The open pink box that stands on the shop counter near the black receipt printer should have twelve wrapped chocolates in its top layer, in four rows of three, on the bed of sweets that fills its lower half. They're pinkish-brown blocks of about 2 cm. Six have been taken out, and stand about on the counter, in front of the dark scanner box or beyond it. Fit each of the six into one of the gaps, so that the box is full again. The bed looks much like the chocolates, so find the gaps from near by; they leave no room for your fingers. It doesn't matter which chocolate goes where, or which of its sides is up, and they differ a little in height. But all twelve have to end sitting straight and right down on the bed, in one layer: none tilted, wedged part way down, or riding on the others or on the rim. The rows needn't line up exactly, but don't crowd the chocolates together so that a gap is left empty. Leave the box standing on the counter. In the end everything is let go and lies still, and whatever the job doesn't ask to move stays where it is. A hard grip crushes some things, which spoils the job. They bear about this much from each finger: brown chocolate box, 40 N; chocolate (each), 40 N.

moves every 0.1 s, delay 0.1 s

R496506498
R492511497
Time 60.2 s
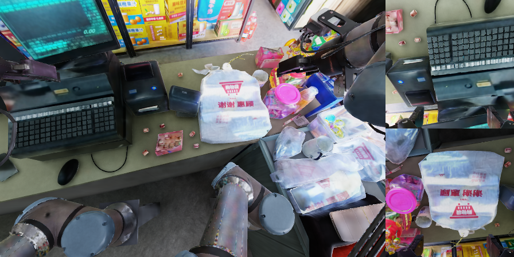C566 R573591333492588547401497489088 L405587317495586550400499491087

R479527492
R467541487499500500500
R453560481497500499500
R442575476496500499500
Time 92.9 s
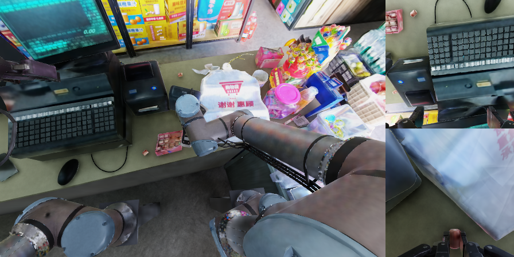C566 R505686321509599510574500433017 L405587317495586550400499491087

R470421493501543500490
R452434488501555500490
R438450484501561500490
R437474483500548500490
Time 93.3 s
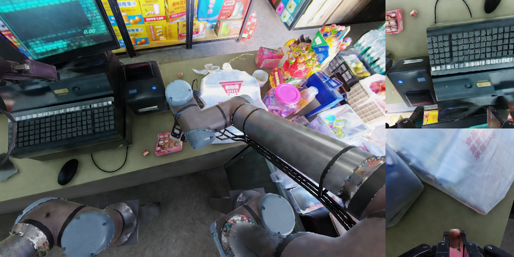C566 R499671320512599507552500415017 L405587317495586550400499491087

R440493484500534500490
R455505488500520500490
R468511492500511500490
R481510495500505500490
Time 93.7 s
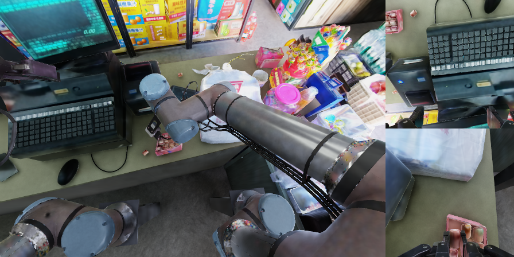C566 R485667316513599503522500402017 L405587317495586550400499491087

R489507498
R494503499
R497500500
R498499500
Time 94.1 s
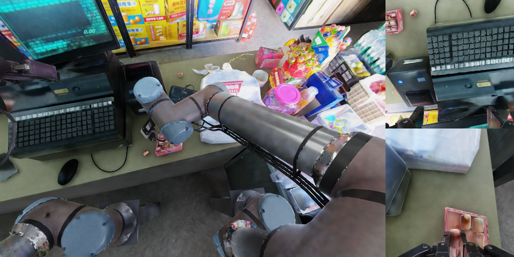C566 R482669315514599502518500402017 L405587317495586550400499491087

R498499501
hold
hold
hold
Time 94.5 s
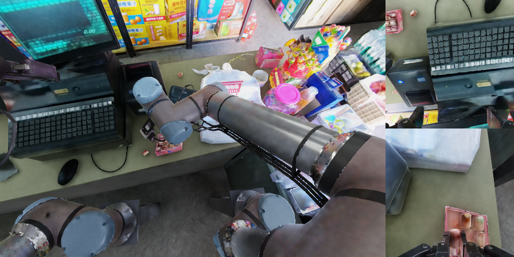C566 R482669315513599502518500402017 L405587317495586550400499491087

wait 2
R501501500
R501502500
R501505500
R501508499
R501512499
R501514499
R501515499
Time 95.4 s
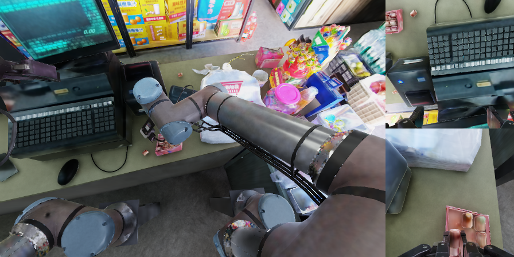C566 R481671316513599503519500402017 L405587317495586550400499491087

R501515499
R501513499
R501511499
R501507499
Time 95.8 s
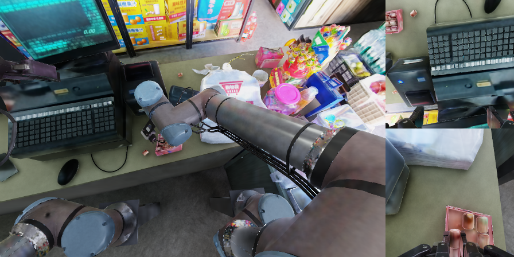C566 R481674316513599503519500402017 L405587317495586550400499491087

R501505499
R501503499500500499514
R501502499500500499510
R501501499500500499510
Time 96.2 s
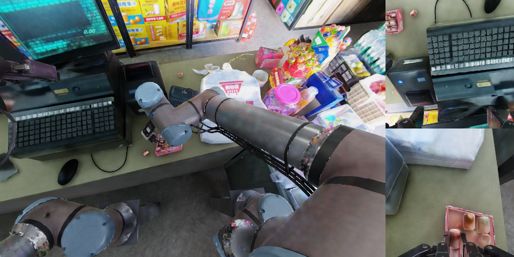C566 R481675316513599503519500402017 L405587317495586550400499491087

R501501499500500500510
R501500499500500500507
hold
hold
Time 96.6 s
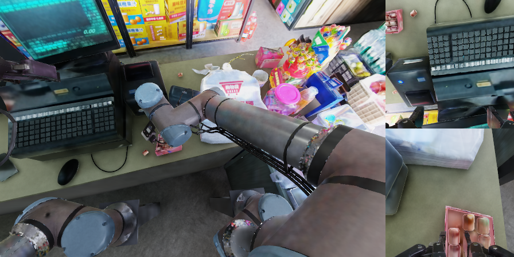C566 R482675315514599503519500402027 L405587317495586550400499491087

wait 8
R499494499
R498487499
R484476490500498500500
R469466483500496501500
R445470468498478505513
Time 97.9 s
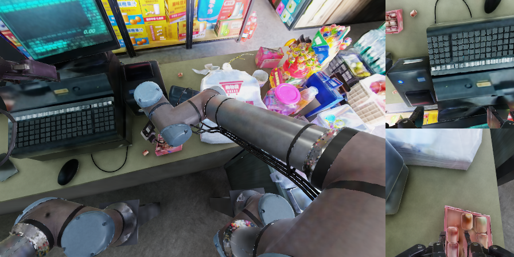C566 R481672315514599503519500402027 L405587317495586550400499491087

R426475456497462509513
R417494451495451511515
R415510449494445511515
R430528458495456509506
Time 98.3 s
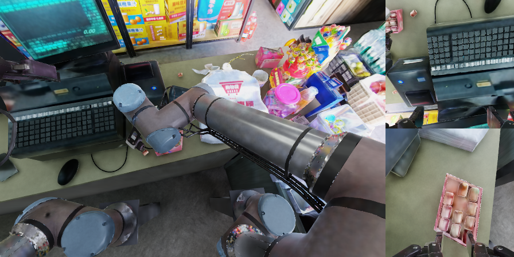C566 R465667306507600503543500410038 L405587317495586550400499491087

R446540467496468506500
R465539478497481503500
R480535487498489502500
R490525492499495501500
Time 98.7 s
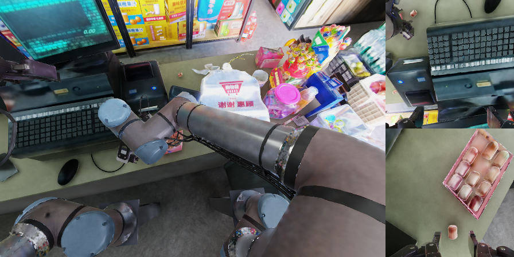C566 R451674297500600501568500427042 L405587317495586550400499491087

R496517495
R498510497
R499506498
R500504499
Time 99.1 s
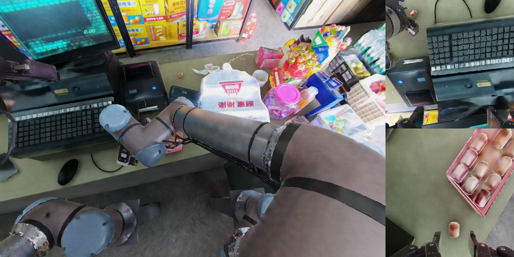C566 R449678296499600500570500429042 L405587317495586550400499491087

R500503499
hold
hold
hold
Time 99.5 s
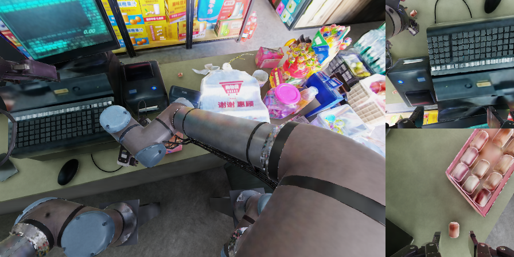C566 R449679296500600500570500429042 L405587317495586550400499491087

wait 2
R500505500
R500512500
R500520500500500500490
R500527500500500500490
R500525500500499500490
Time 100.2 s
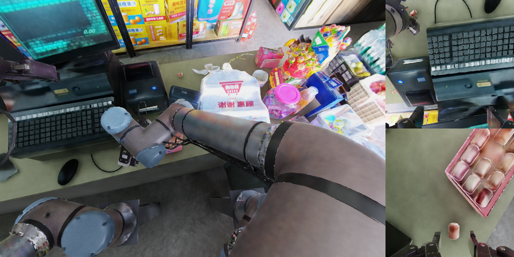C566 R449682296500600500570500429042 L405587317495586550400499491087

R500522500
R500515500
R500509501
R500505501500500500469
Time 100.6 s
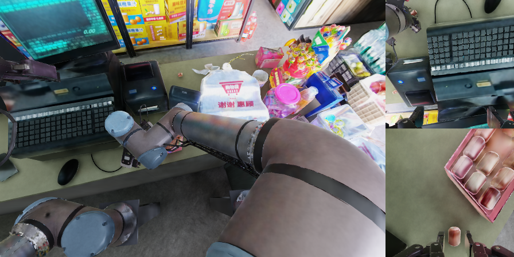C566 R449687296500600500571500429032 L405587317495586550400499491087

R500502501500500500469
R500501500500500500469
hold
R500500500500500500481
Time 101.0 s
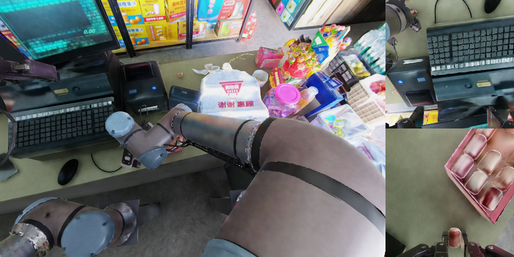C566 R449688296500600500571500430019 L405587317495586550400499491087

R500500500500500500484
R500500500500500500484
R500494500500500500484
R500489500
R502473501500501500490
R503457502
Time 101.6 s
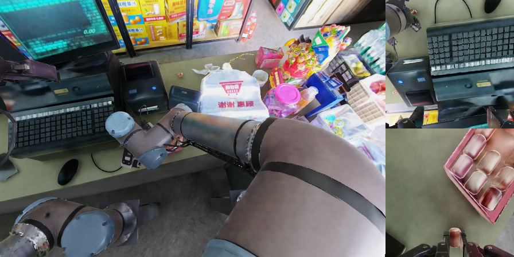C566 R450688296500600499571499430017 L405587317495586550400499491087

R514439508501512500490
R524426512501523500490
R545432520501538500490
R563442527501549500490
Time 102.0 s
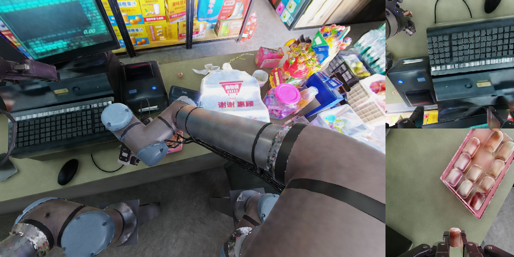C566 R452675297500600499565499424017 L405587317495586550400499491087

R572462531500548500490
R577480531500544500490
R569495527500531500490
R559505523500521500490
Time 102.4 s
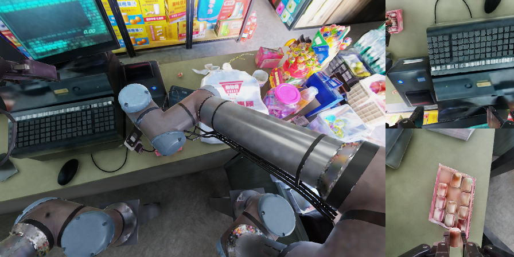C566 R468665304500600500532500405017 L405587317495586550400499491087

R542510516500512500490
R528513511500506500490
R516510507
R509506504
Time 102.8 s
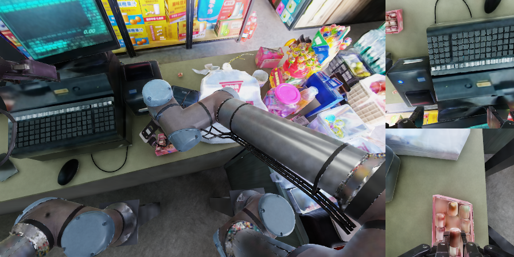C566 R480667309500600499519499402017 L405587317495586550400499491087

R504503502
R502501501
hold
hold
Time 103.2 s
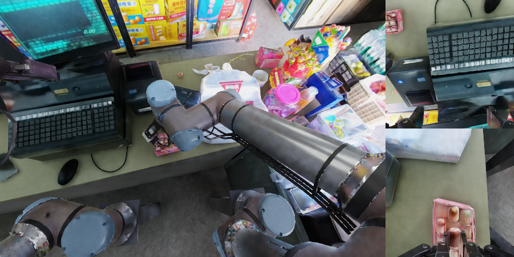C566 R481668309500600500518500402017 L405587317495586550400499491087

hold
R500500500
R500501500
R500504500
R500507500
R500510500
R500512500
R500513500
R500514500
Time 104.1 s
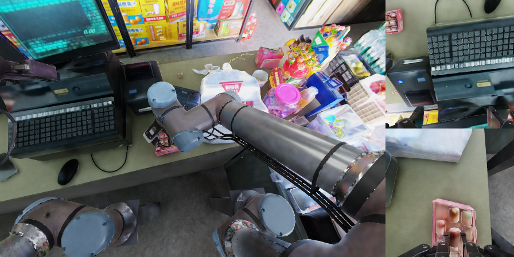C566 R481670309500600500518500402017 L405587317495586550400499491087

R500514500
R500513500
R500511500
R500509500
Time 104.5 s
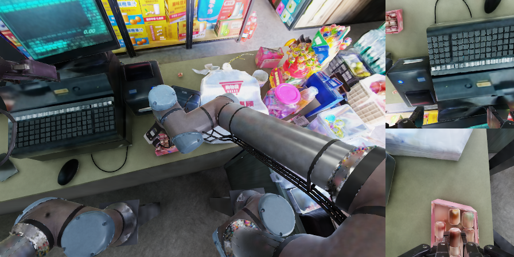C566 R481673309500600500518500402017 L405587317495586550400499491087

R500506500
R500504500
R500502500500500500514
R500501500500500500510
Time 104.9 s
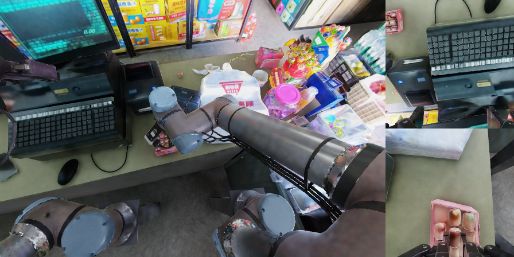C566 R481675309500600500518500402017 L405587317495586550400499491087

R500500500500500500510
R500500500500500500510
R500500500500500500507
hold
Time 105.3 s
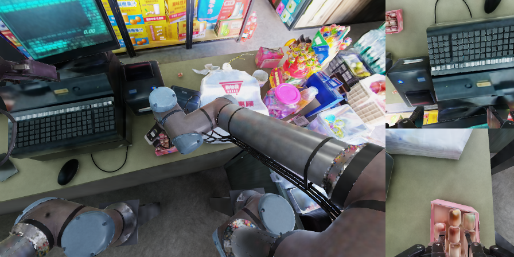C566 R481675309500600500518500402028 L405587317495586550400499491087

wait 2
R500493500
R500486500
R501467504
R500449509
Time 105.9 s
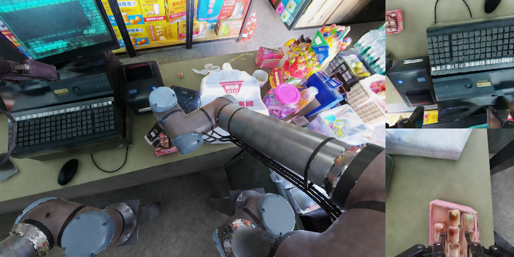C566 R481674309501600499518499402027 L405587317495586550400499491087

R501430524
R501417537
R502417558
R504421575
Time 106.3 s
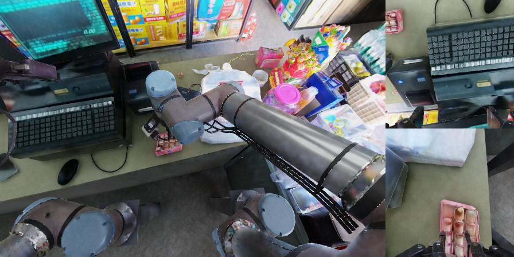C566 R481660314500600499518499402027 L405587317495586550400499491087

R505435591501499500505
R506449603500498500505
R506464611500498500509
R506475616500498500509
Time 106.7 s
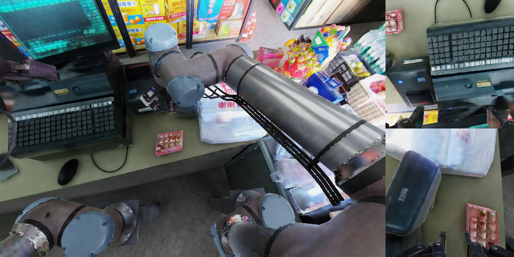C566 R482644334500600500519500402029 L405587317495586550400499491087

R507486618500498500509
R507493620500498500508
R507501620500498500507
R507507620500498500505
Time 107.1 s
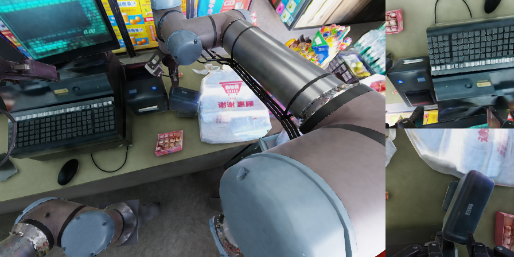C566 R483639362500600500520500402037 L405587317495586550400499491087

R507519618
R507529615
R506546607500498500500
R506561599
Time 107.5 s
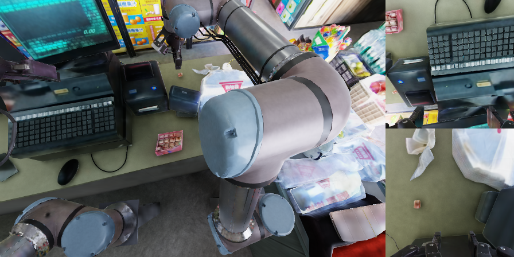C566 R485643391500600499522499402042 L405587317495586550400499491087

R505573580
R504582564
R503578544
R502573529
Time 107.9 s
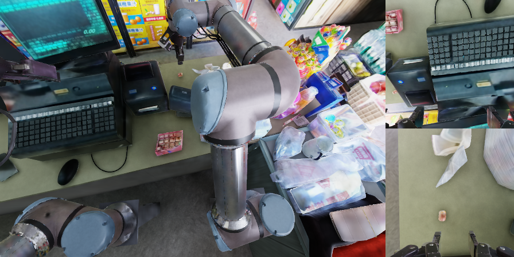C566 R486659411500600499523499403042 L405587317495586550400499491087

R501557517
R500543510
R500529504
R500518502
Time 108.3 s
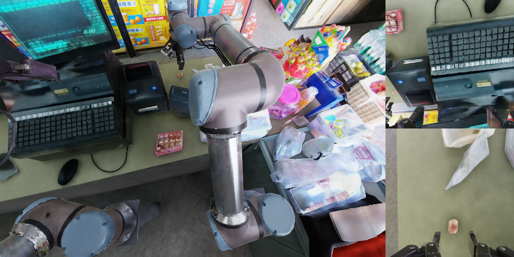C566 R486674417500600500523500403042 L405587317495586550400499491087

R500510501
R501505500
R501503500
hold
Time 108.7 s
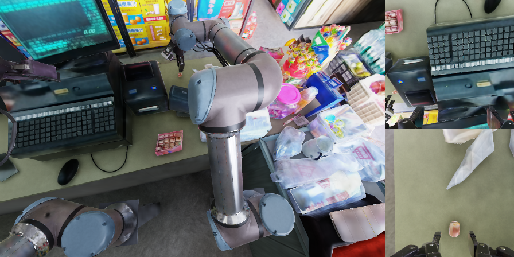C566 R486677417500600500523500403042 L405587317495586550400499491087

hold
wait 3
R499506499500501500500
R499513499500503500500
R499522499501504500491
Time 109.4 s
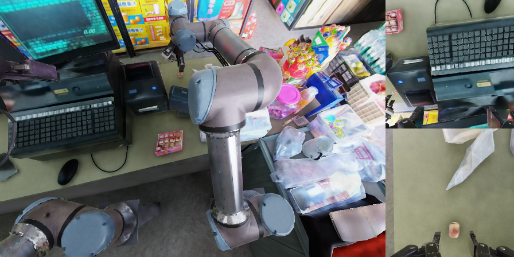C566 R486678417500600499523499403042 L405587317495586550400499491087

R499530499501505500491
R499528499500504500490
R499525499
R499517499
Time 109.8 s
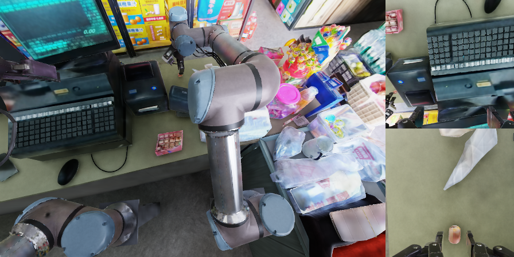C566 R486684417500600500520500402034 L405587317495586550400499491087

R499510499
R499505499500500500469
R499502500500500500469
R499501500500500500469
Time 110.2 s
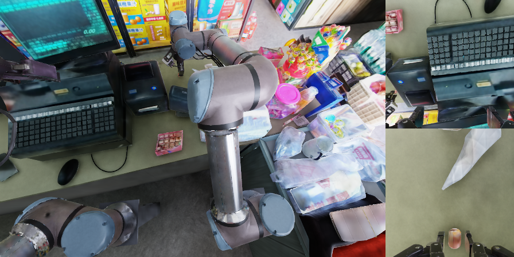C566 R486687417500600500519500402032 L405587317495586550400499491087

hold
R499499500500500500481
R499499500500500500484
R500499500500500500484
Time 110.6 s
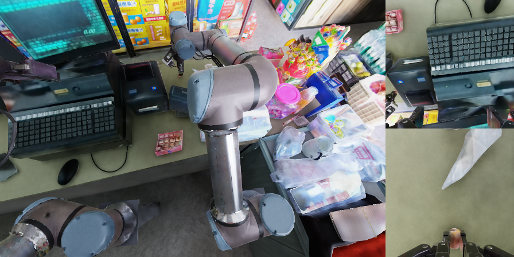C566 R486687417500600500519500402017 L405587317495586550400499491087

R500493500500500500484
R500486500
R500468499
R500449499
R500424494
R500406489
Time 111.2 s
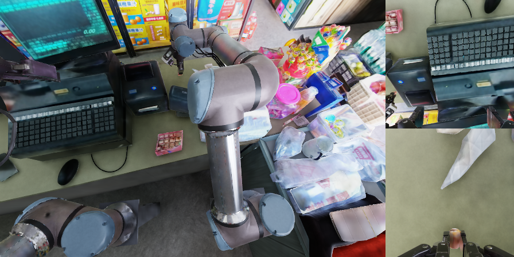C566 R486682416501600499519499402017 L405587317495586550400499491087

R501397476
R501391464
R501397446
R502404432
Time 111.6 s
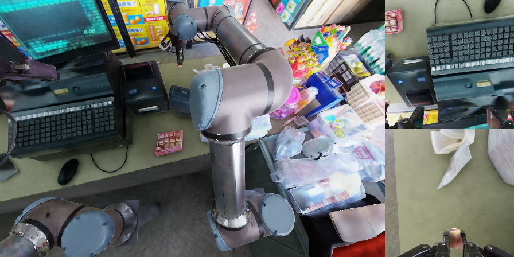C566 R486660411501600499519499402017 L405587317495586550400499491087

R502421415
R503435404
R503452395
R503465388
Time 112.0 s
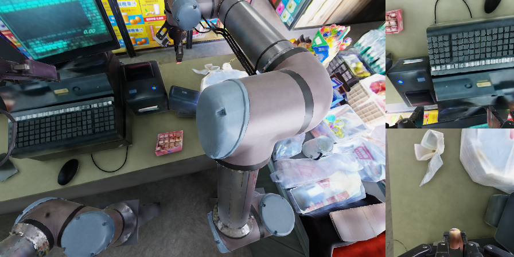C566 R486640393501600499519499402017 L405587317495586550400499491087

R503478385
R503486383
R504492382
R504496381
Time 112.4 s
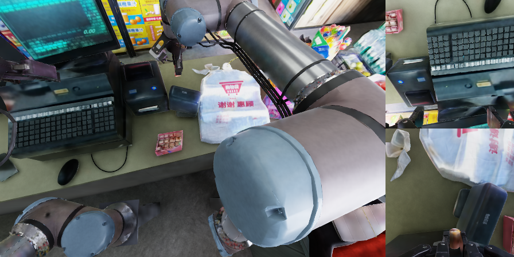C566 R487634366501600499519499402017 L405587317495586550400499491087

R504505382
R504513383
R503535396
R503555407
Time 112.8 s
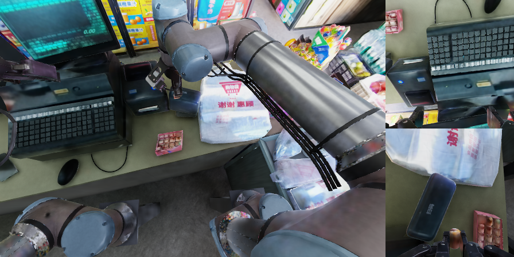C566 R487635338501600499519499402017 L405587317495586550400499491087

R503571432
R502581452
R502577471
R501571484
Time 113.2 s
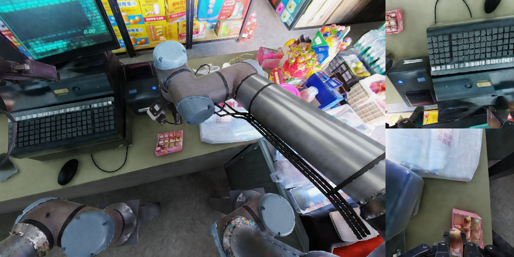C566 R488650320501600499519499402017 L405587317495586550400499491087

R501556491
R501542496
R501526498
R501515499
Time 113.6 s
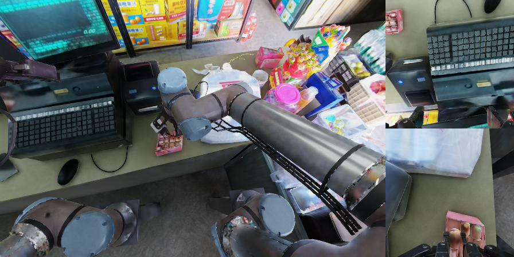C566 R488665317500600500519500402017 L405587317495586550400499491087

R500508500
R500503500
hold
hold
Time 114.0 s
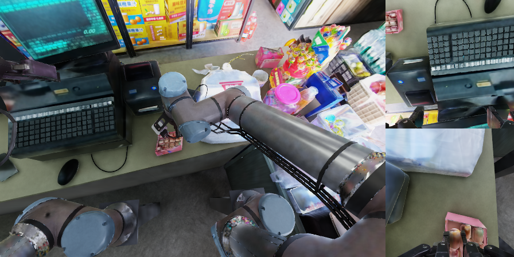C566 R488668317500600500519500402017 L405587317495586550400499491087

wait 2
R500500500
R500501500
R500504500
R500507500
R500510500
R500513500
R500514500
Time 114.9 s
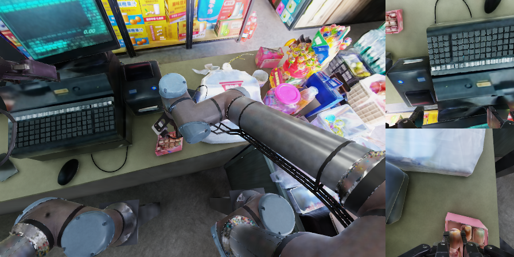C566 R488669317500600500519500402017 L405587317495586550400499491087

R500515500
R500515500
R500514500
R500512500
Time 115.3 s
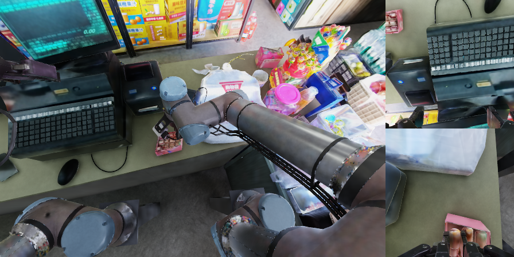C566 R488673317500600500519500402017 L405587317495586550400499491087

R500510500
R500507500
R500504500
R500502500500501500514
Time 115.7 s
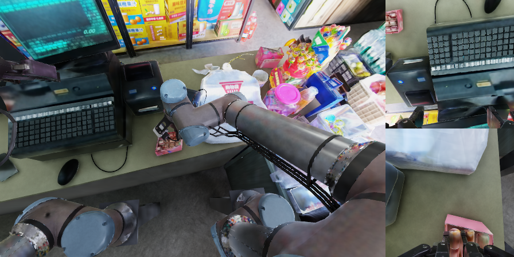C566 R488675317500600500519500402017 L405587317495586550400499491087

R500501500500501500510
R500500500500501500510
R500500500500500500510
R500500500500500500507
